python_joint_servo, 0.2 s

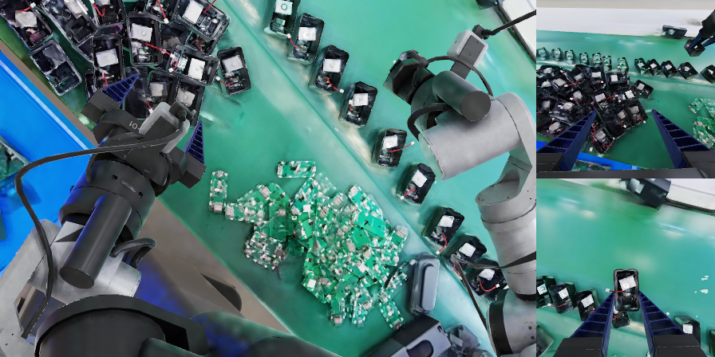R joints -54 -28 50 -85 -29 79 -28, 479 -103 93, 46 -3 -89, -7 -100 0, 42. L joints 48 17 -11 -141 11 27 94, 254 226 137, 82 -11 -56, -15 -99 -2, 103. Camera 150 326 956, 9 -32 -94, 43 -84 32
right.servo_j([-0.939, -0.489, 0.876, -1.486, -0.507, 1.385, -0.497])
right.gripper.move(0.042)
left.servo_j([0.841, 0.301, -0.186, -2.453, 0.190, 0.479, 1.637])
left.gripper.move(0.103)

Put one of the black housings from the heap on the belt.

right.servo_j([-0.961, -0.391, 0.850, -1.240, -0.438, 1.329, -0.384])
right.gripper.move(0.031)
